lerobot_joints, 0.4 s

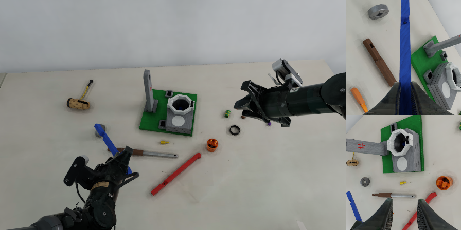R joints 6 80 -59 38 49 10, 330 -169 244, 45 51 -74, -23 -73 -64, 28. L joints -53 82 -20 -86 -42 -13, 257 163 133, 82 -2 -58, 46 -59 66, 12. Camera -2 27 714, 56 -3 -83, -5 -100 0
{"right_j1.pos": 6.2, "right_j2.pos": 79.8, "right_j3.pos": -59.1, "right_j4.pos": 38.0, "right_j5.pos": 48.8, "right_j6.pos": 9.5, "right_grip.pos": 28, "left_j1.pos": -53.1, "left_j2.pos": 81.6, "left_j3.pos": -20.3, "left_j4.pos": -86.2, "left_j5.pos": -41.8, "left_j6.pos": -13.1, "left_grip.pos": 12}

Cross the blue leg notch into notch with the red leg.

{"right_j1.pos": 11.2, "right_j2.pos": 83.0, "right_j3.pos": -62.9, "right_j4.pos": 49.3, "right_j5.pos": 54.8, "right_j6.pos": 11.9, "right_grip.pos": 28, "left_j1.pos": -57.3, "left_j2.pos": 81.3, "left_j3.pos": -23.7, "left_j4.pos": -82.6, "left_j5.pos": -44.9, "left_j6.pos": -27.8, "left_grip.pos": 0}
